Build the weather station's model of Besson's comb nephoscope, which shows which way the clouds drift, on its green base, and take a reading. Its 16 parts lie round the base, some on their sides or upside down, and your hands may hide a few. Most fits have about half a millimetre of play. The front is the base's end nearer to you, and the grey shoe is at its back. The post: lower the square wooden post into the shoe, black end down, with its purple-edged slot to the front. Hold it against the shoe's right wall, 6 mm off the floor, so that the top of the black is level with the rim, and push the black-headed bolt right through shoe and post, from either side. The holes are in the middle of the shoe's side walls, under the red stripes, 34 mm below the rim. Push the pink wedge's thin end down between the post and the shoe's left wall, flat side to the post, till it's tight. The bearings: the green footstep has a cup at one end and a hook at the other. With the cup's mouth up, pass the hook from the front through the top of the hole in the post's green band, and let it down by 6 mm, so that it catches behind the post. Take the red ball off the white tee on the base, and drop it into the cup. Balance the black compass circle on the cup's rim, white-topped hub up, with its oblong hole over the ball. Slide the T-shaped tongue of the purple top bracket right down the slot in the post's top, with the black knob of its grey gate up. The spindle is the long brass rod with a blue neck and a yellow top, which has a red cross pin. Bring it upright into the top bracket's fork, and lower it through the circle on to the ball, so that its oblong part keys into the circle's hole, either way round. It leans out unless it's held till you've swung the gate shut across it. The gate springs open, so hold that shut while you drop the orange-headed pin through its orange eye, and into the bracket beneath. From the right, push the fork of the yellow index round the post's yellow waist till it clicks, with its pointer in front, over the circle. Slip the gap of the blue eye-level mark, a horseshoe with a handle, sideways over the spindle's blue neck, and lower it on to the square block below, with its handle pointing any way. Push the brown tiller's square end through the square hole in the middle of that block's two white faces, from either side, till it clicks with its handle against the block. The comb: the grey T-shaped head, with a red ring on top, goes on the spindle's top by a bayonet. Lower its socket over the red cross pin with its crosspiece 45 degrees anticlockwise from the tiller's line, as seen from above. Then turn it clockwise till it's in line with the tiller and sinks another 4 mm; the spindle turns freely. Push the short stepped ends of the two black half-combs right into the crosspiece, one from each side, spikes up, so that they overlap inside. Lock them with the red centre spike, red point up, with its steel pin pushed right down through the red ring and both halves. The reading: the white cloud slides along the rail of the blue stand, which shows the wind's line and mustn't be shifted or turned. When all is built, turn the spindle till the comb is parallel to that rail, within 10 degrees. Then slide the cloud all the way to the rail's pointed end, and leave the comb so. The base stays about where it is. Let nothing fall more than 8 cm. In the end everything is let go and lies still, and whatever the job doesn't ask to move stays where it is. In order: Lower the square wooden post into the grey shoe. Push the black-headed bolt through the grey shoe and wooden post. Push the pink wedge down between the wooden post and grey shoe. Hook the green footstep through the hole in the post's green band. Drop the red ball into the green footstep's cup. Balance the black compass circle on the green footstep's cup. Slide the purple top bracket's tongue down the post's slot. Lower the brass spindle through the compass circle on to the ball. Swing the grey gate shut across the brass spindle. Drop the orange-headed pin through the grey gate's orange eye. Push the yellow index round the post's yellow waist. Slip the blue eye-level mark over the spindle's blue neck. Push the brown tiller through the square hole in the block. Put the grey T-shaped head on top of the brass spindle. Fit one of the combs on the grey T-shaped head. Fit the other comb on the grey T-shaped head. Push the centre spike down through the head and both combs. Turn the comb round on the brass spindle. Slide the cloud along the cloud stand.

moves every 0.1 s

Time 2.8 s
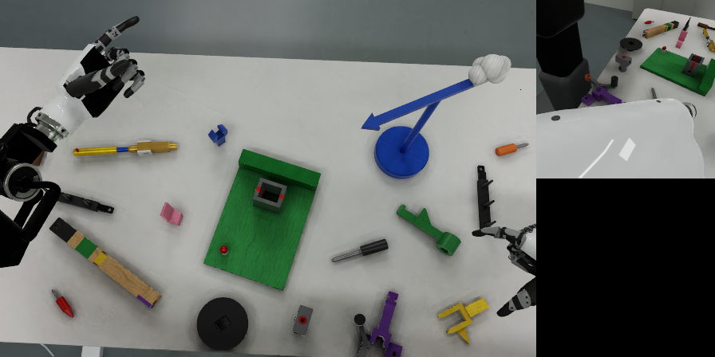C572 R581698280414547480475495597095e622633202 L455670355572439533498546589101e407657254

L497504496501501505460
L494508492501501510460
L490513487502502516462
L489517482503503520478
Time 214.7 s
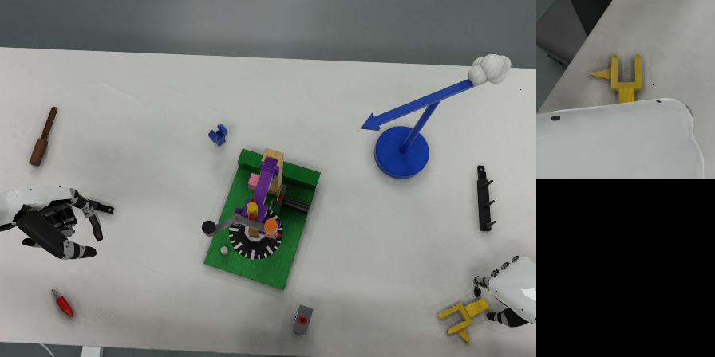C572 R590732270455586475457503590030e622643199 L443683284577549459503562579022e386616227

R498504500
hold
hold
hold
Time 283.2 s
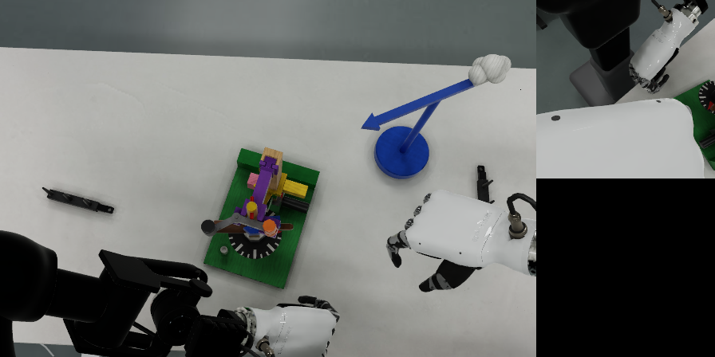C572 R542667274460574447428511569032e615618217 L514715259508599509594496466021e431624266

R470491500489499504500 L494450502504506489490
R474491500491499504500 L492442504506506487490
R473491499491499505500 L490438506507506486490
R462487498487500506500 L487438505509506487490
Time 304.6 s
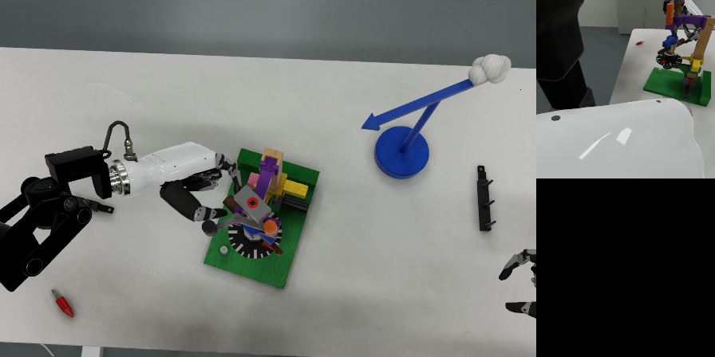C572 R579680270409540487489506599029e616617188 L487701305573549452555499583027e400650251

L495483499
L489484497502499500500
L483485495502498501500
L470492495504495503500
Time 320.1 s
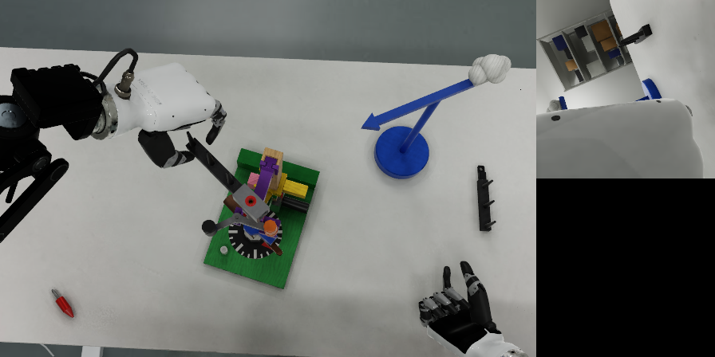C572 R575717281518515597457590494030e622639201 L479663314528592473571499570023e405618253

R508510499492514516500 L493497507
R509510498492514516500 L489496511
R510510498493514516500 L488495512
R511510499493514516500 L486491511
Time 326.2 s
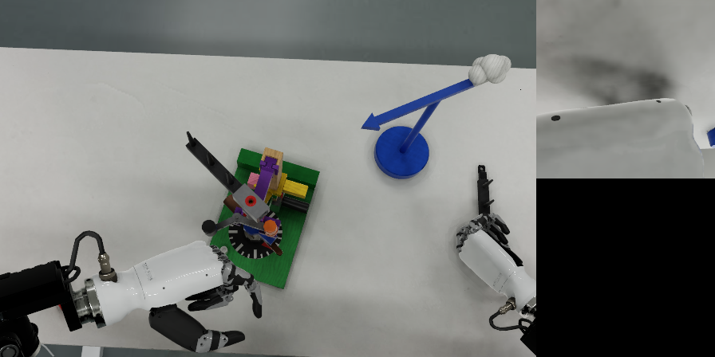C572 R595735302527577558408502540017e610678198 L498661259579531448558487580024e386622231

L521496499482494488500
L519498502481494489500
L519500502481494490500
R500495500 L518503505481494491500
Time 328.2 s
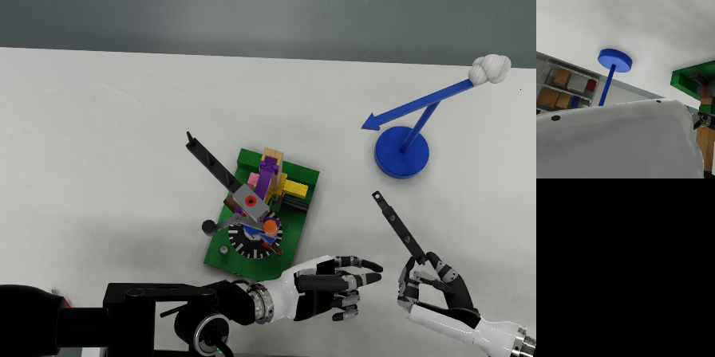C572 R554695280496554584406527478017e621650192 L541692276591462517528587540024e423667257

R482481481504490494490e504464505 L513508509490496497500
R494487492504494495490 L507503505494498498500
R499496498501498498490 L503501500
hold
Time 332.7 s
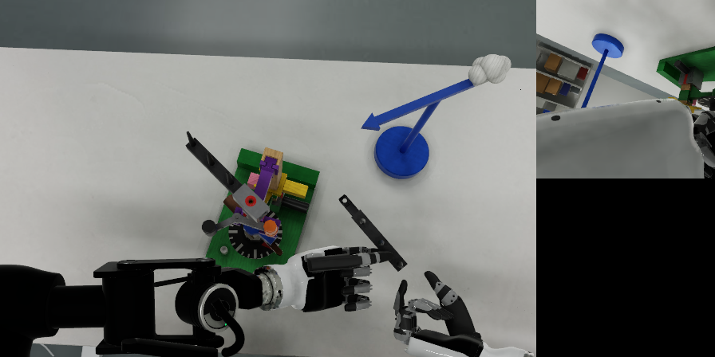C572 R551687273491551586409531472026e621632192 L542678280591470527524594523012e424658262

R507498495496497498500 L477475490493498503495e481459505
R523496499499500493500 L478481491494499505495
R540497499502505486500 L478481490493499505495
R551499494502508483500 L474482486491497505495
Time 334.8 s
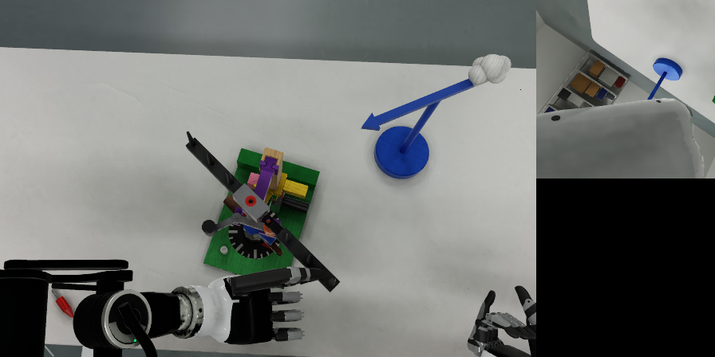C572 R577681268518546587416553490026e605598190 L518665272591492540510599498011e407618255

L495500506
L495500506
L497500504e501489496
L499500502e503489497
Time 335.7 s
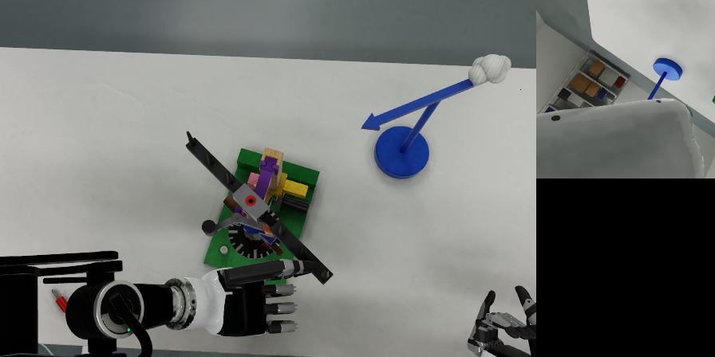C572 R577681268518546587416553490026e605598190 L516664274591492540510600498011e406614253

L491500509
L492500509e499490494
L494500507e501488495
L495501505
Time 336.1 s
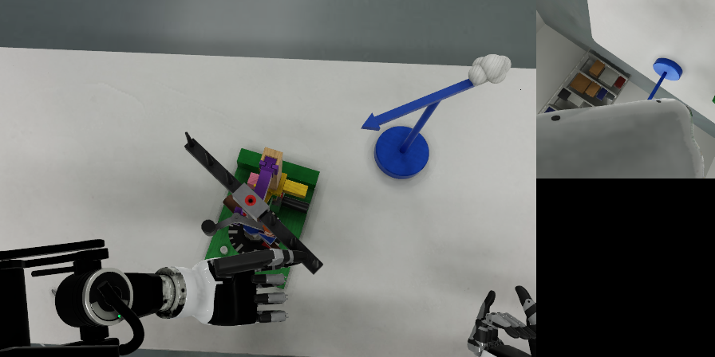C572 R577681268518546587416553490026e605598190 L513665277591492540510599498011e405612251

L496500504
L496500504
L498500503
L499500502e502494499
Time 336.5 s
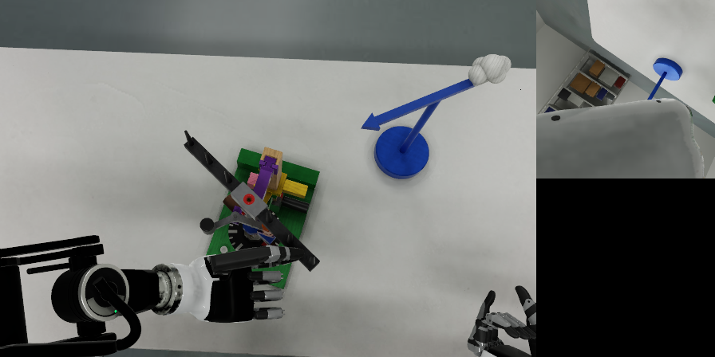C572 R577681268518546587416553490026e605598190 L512665277591492540510599498011e405612250

Le502494499
hold
hold
hold
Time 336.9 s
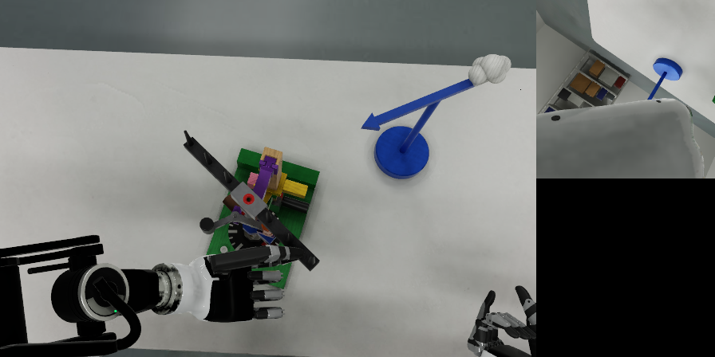C572 R577681268518546587416553490026e605598190 L512664278591492540510599498011e405611250

hold
hold
L499500501500500500521
L499500501500500500521
L500500500500500500509
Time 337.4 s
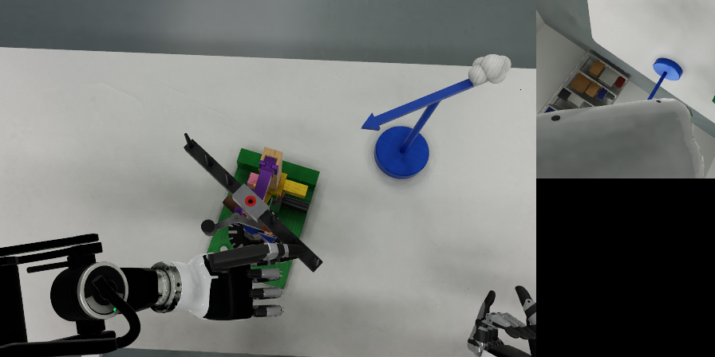C572 R577681268518546587416553490026e605598190 L512665278591491540510600499018e405610250

hold
hold
hold
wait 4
L497503496
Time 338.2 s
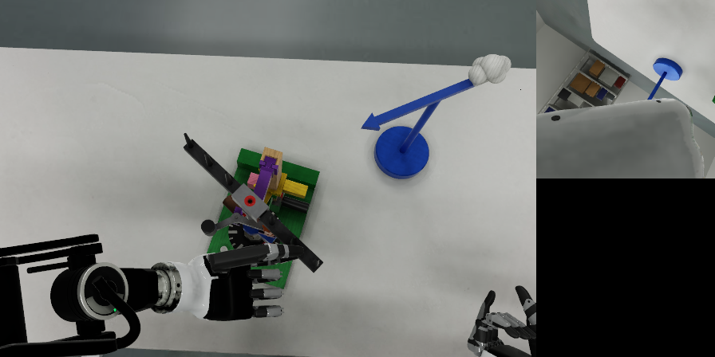C572 R577681268518546587416553490026e605598190 L512665277591491540510599499019e405611250

L495507493
L491511491
L490511489
L490505491498498496500
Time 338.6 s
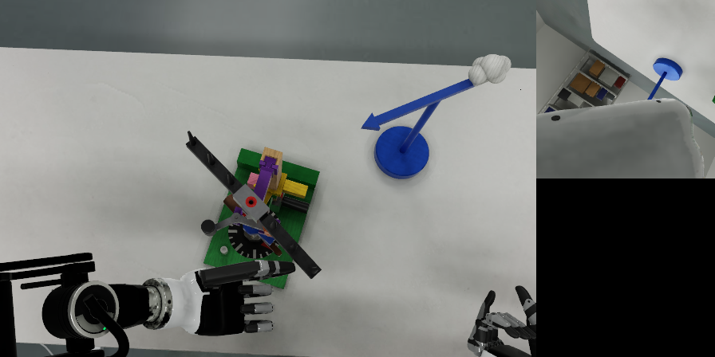C572 R577681268518546587416553490026e605598190 L510668274592491539510599499019e403612248

L490498494497498493500
L482487498498496488500e479505478
L476476501499494484500
L459478508505490489500
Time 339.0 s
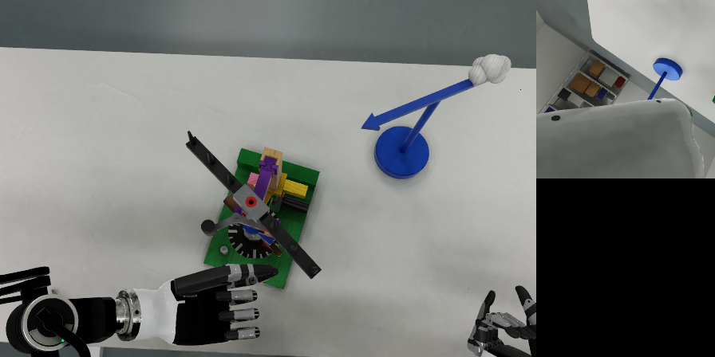C572 R577681268518546587416553490026e605598190 L504661272587477544528596496019e394614240

L445483512511487495500
L454492510510489501500
L468500507508492505500
L485501504504496503500
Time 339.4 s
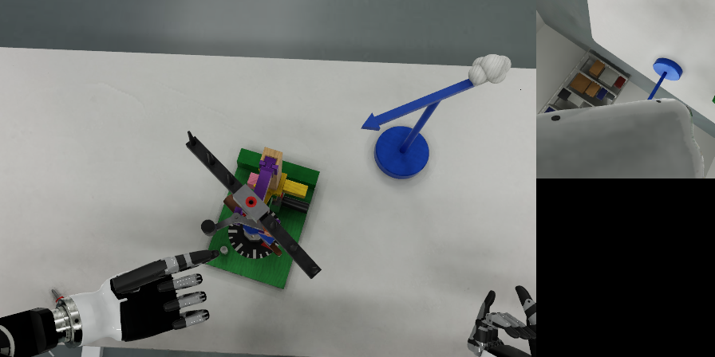C572 R577681268518546587416553490026e605598190 L486657277580469551527595515019e384618221

L495501502
hold
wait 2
L496502501505502501510
L493502502509504503510
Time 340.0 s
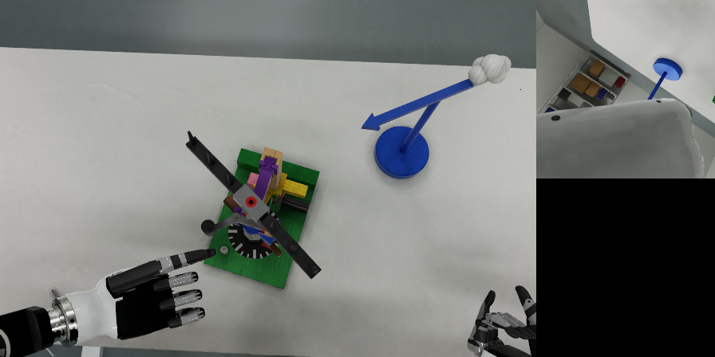C572 R577681268518546587416553490026e605598190 L485658277581467548527594520024e383618220

L488507504512505506506
L485510504516507507500
L483516503516507510500
L482519503516507512500
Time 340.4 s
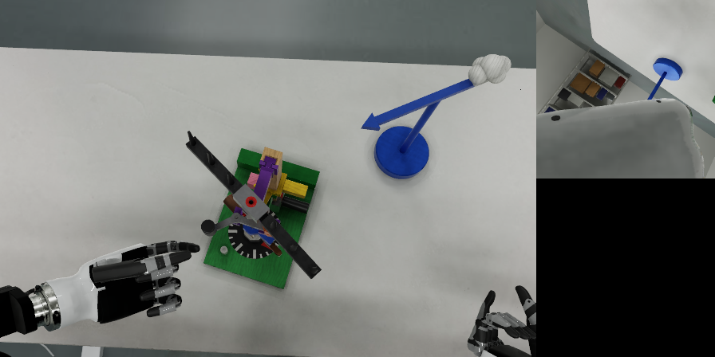C572 R577681268518546587416553490026e605598190 L479663278590468530519590540025e383619218

L481521503516507513500
L480523503515506514500
L480523503515507514500
L479524503514507515500
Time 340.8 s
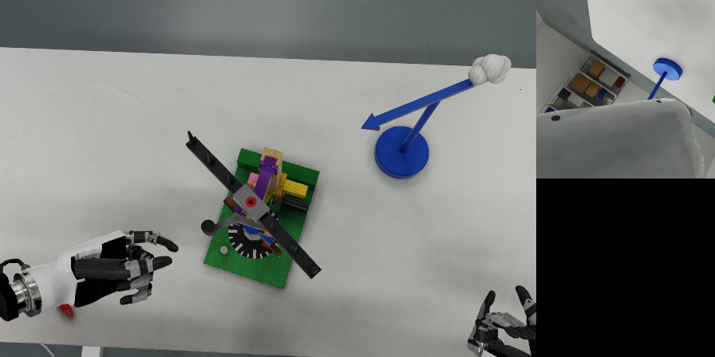C572 R577681268518546587416553490026e605598190 L472671279597479514509581557025e382619217

L478525504514507515500
L479524503514508515500
L479525503513508515500
L479525503513508515500
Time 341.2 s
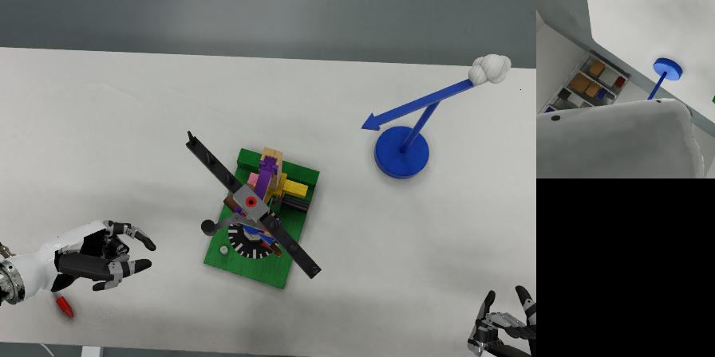C572 R577681268518546587416553490026e605598190 L461683281600503498500566575025e382620218

L478525502513509515500
L478524501513510515500
L479523502513510515500
L480523502513510515500
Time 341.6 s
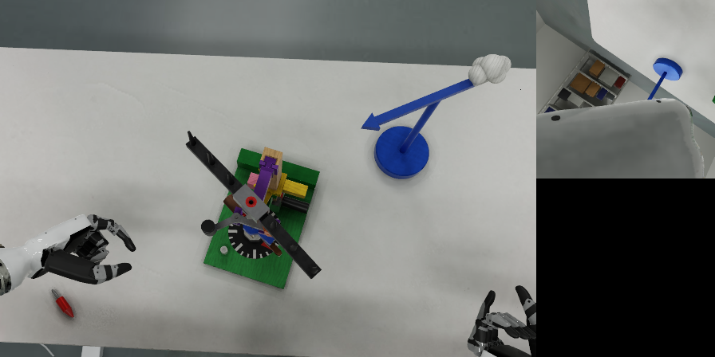C572 R577681268518546587416553490026e605598190 L452693282595527486500548588025e383620219

L480522501513511514500
L480521500512511514500
L480521500512512514500
L481521499512513513500
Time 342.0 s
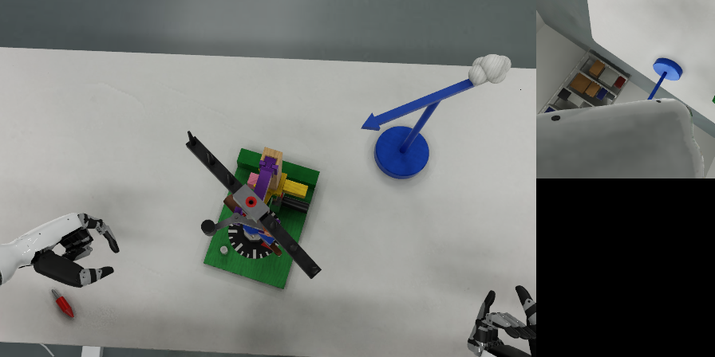C572 R577681268518546587416553490026e605598190 L443702283584549477509530595025e383620221

L481521498512513513500
L482520497512514513500
L483519496511515512500
L483520495511515512500
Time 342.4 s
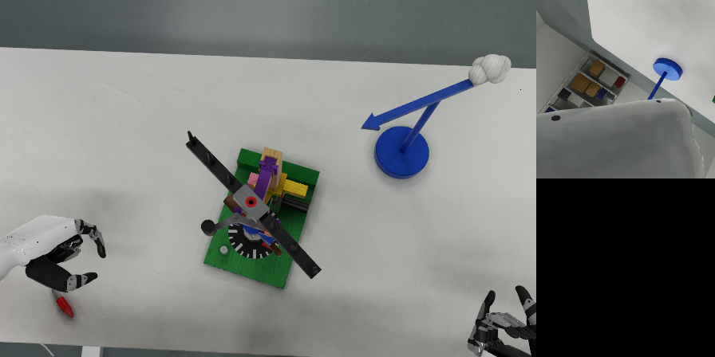C572 R577681268518546587416553490026e605598190 L436710282567568471526515596025e383621223

L482520494511515512500
L482520492510515512500
L481520491510516511500
L481519490511516511500
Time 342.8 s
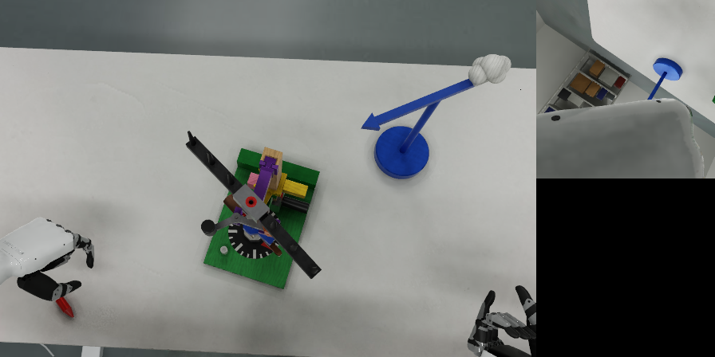C572 R577681268518546587416553490026e605598190 L428717280547583471546504588026e384622225

L479520488511516511500
L478519487510516511500
L476518486509516511500
L476517485509515510500
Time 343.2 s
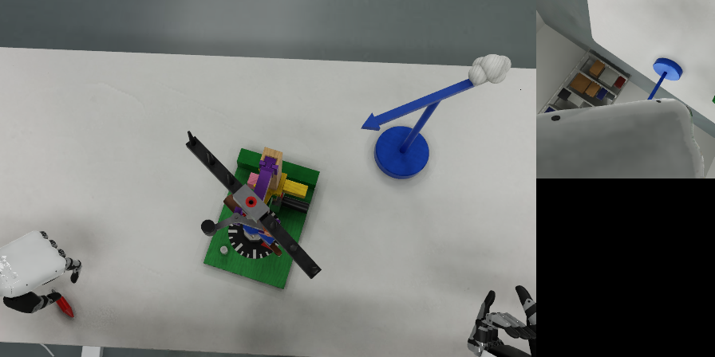C572 R577681268518546587416553490026e605598190 L419724276527593477566499575026e383623225

L479514487507512508500e497506493
L482510489505509507500e497505492
L489505494503504504500
L496502498
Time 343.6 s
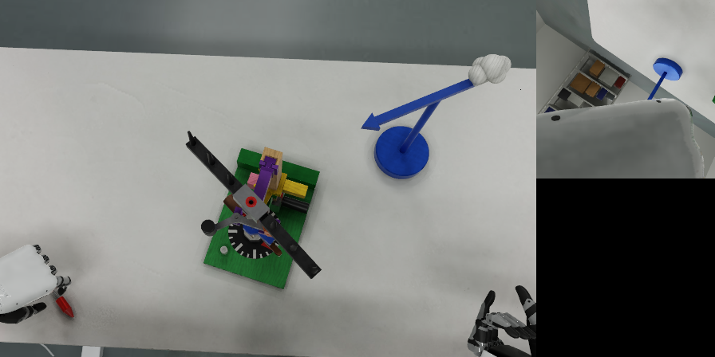C572 R577681268518546587416553490026e605598190 L413728272518597481574500567026e383624223

hold
hold
L500506500
L502511500500501499500
L503513499
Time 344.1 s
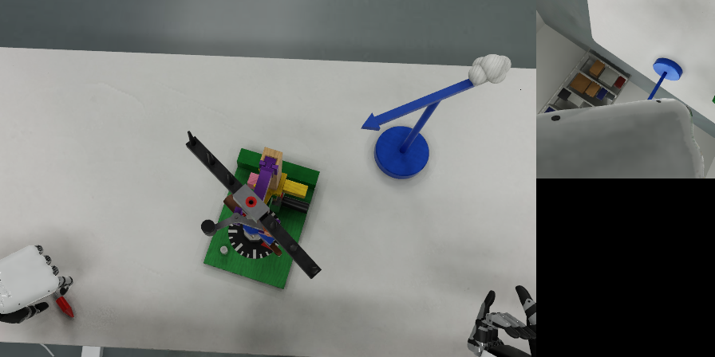C572 R577681268518546587416553490026e605598190 L413730273518597481575499567026e383626226

L502514498
L501512498
L501510499e498509499
L501508500e498509496
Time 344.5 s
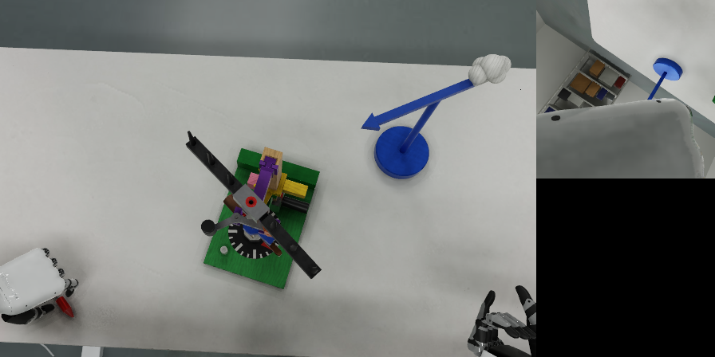C572 R577681268518546587416553490027e605598190 L414735272518596481575499566026e383629228

L500507498
L500504499
hold
hold
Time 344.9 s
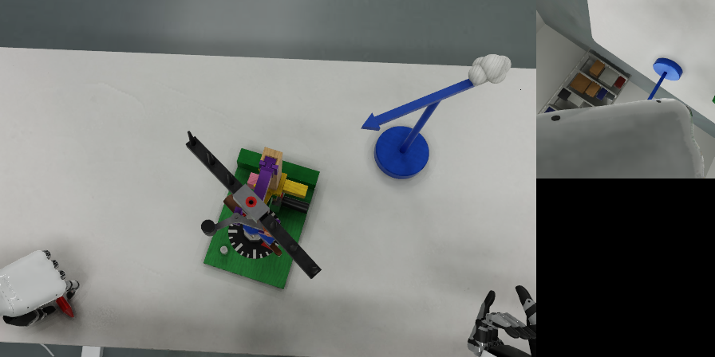C572 R577681268518546587416553490027e605598190 L414736272518596480575499566026e383631228

hold
L500500501500500500471
L500500500500500500471
L500500500500500500493
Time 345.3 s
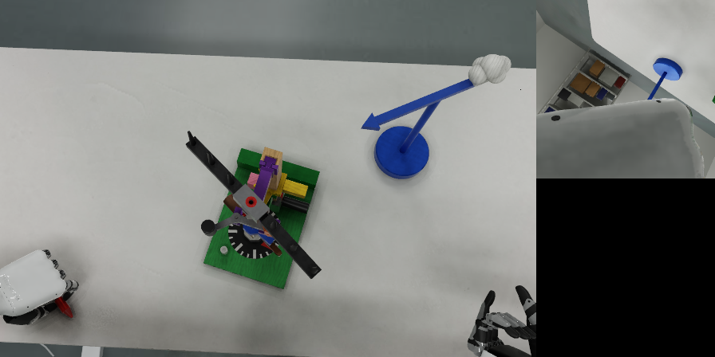C572 R577681268518546587416553490027e605598190 L414736272518596481575499566013e383631228

L500500500500500500493
L500500500500500500493
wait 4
R500501499501497497500
R500503499503494493500
R500505499506490490500
R499507498508487488500e510514491
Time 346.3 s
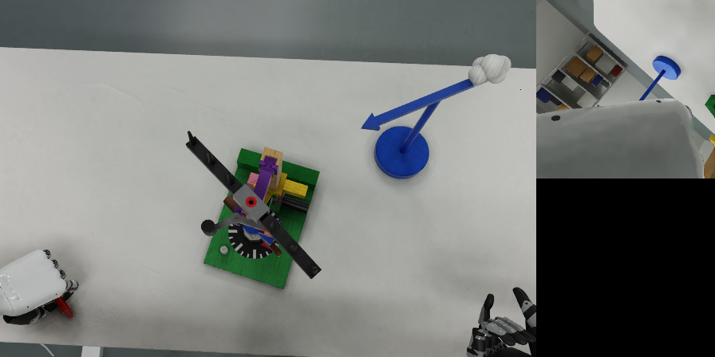C572 R578684266513539591425564483027e606600190 L414736272518596481575499566013e383631227

R498507498509486488500e511516490
R493499504513484488500 Le497503493
R495502502512485488500 Le497504492
R495504501511485489500
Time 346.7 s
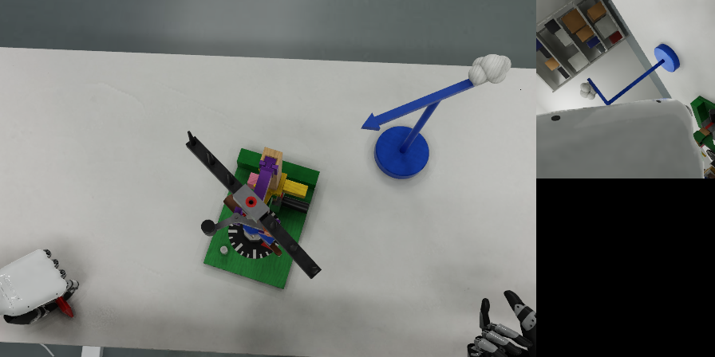C572 R576686266497523597444580479027e610605188 L414736272518596481575499566013e383631226

R493503501511485489500
R492503502512486489500
R492502502512486489500
R491501503512485489500
